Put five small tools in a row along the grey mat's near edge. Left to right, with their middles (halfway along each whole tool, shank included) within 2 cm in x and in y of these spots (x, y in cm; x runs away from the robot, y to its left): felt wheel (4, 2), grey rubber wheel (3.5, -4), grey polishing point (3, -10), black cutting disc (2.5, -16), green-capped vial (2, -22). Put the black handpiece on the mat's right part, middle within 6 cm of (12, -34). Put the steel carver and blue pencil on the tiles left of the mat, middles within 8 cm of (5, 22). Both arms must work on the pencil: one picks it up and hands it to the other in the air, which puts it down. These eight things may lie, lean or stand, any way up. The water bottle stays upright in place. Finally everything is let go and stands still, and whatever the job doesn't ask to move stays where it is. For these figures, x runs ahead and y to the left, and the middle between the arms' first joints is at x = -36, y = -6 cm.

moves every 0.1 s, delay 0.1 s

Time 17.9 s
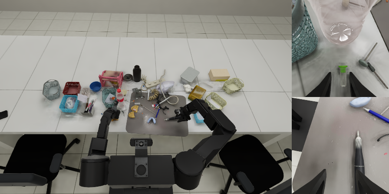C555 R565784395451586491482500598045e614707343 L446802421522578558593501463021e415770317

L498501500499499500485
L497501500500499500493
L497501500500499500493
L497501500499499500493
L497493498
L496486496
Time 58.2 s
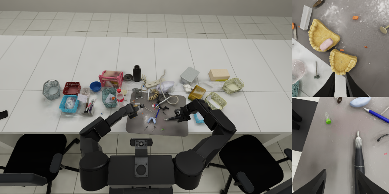C555 R565784395451586491482500598045e614707343 L475790412500594534542531415016e410741351

L461500521503499511500
L463498520503499510500
L468495516502498507500e488479507
L472497514502497505500e489480507
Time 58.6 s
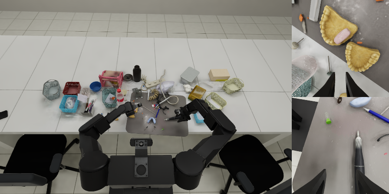C555 R565784395451586491482500598045e614707343 L469791417492593536536536414016e409737354

L473500513502498505500
L473502512502498505500
L474502511502497505500
L476500511502498504500
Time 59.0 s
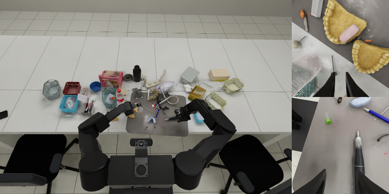C555 R565784395451586491482500598045e614707343 L466794419489592536535538414016e409734356

L477500512502498504500
L478499512502498504500
L481497511502498503500e494487504
L484494509502498503500e494487504
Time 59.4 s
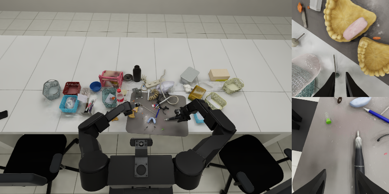C555 R565784395451586491482500598045e614707343 L464796421487592537535539415016e409734356

L484492508501499502500
L484493507
L483494507501498502500
L483494507502497502500
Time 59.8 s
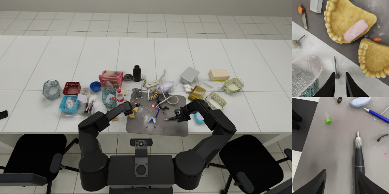C555 R565784395451586491482500598045e614707343 L464795421487592537534539414016e409732357

L484495506502498502500
L489498502
L495498501
hold
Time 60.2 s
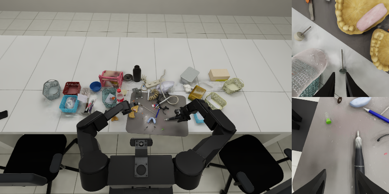C555 R565784395451586491482500598045e614707343 L460795423485591538535541416016e407731357

hold
hold
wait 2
L500507502
L499512504
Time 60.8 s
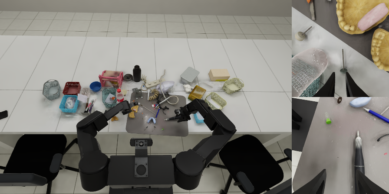C555 R565784395451586491482500598045e614707343 L460794423485591539534542416016e407731357

L499516503
L502516501
L505511498
L509511497
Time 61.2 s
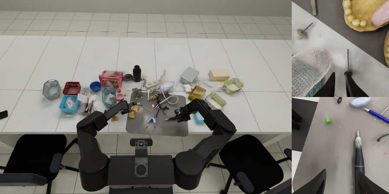C555 R565784395451586491482500598045e614707343 L457797425483591539535542417016e407731357

L511512498
L510514498
L513514498
L516513497
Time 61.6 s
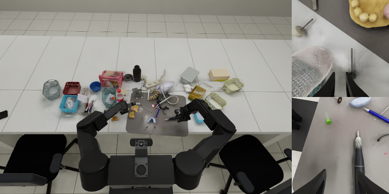C555 R565784395451586491482500598045e614707343 L454799426483590539536543417016e408731357

L518511496498502498500
L518509494498502498500
L517508494
L518508494
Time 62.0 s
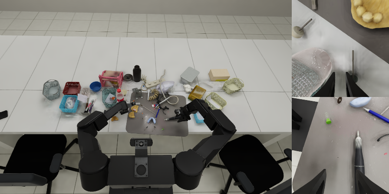C555 R565784395451586491482500598045e614707343 L454800427483590539536543417016e409731357

L518508494
L518508494
L517507494
L516506494
L509506494
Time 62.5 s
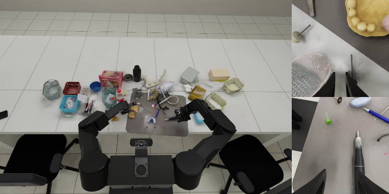C555 R565784395451586491482500598045e614707343 L458801427484591539535542416015e410731358

L499503497
L499503497
L499503497
L498503498
L498503498
L498503498
L499502498
L499502498
L498502498
L498503498
L498497498
L499491497
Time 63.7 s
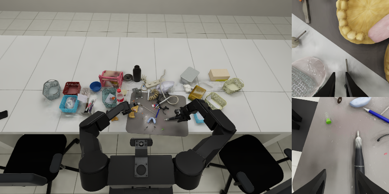C555 R565784395451586491482500598045e614707343 L459801426485591539535542416015e411732358

L499490497499499500508
L501489498499499500508
L501490501499498499506
L499491502
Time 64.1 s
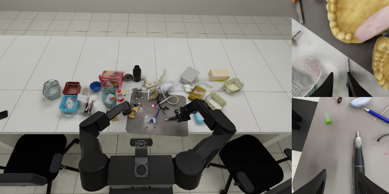C555 R565784395451586491482500598045e614707343 L460801423485592535536538415022e411732358

L498492504
L498491505
L498491505
L498491505
L498491505
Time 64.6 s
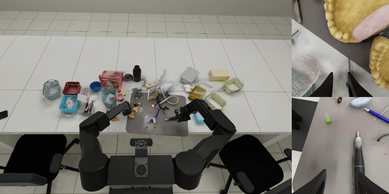C555 R565784395451586491482500598045e614707343 L461801423485593534536537415022e411733357

L497492506
L497493506
L498494505
L498495505
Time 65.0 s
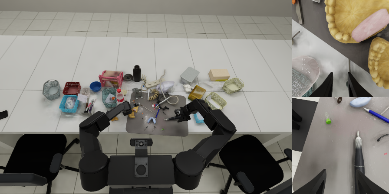C555 R565784395451586491482500598045e614707343 L461800423485593534537538415022e411733357

L499496503
L499497503
L499497503
L499497503
L499497502
L499497502
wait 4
L500497496498499494500
L501493491496498489500
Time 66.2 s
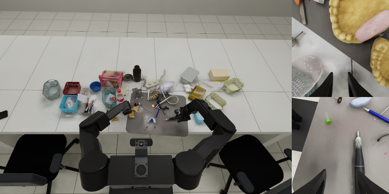C555 R565784395451586491482500598045e614707343 L462799423488593534538536415022e410732357

L497496491496497487500
L494503490496496487500
L495509488496496489500
L496513487496498494500
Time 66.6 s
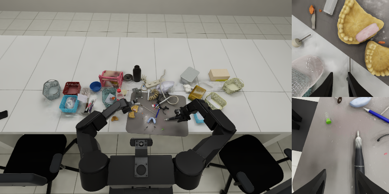C555 R565784395451586491482500598045e614707343 L463794423503595532546527415022e406732356

L495513489497499499500
L496509493
L496509493
L496509493
L496509493
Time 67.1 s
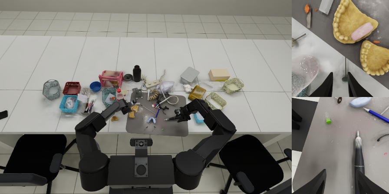C555 R565784395451586491482500598045e614707343 L464795421506595530547524415022e405733354

L495508494
L496505497
L498502499
hold
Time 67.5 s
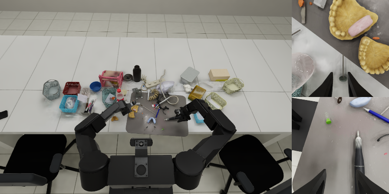C555 R565784395451586491482500598045e614707343 L463797420505596529548523415022e404734353

hold
L500506500
L500510500
L500512500
L499512501
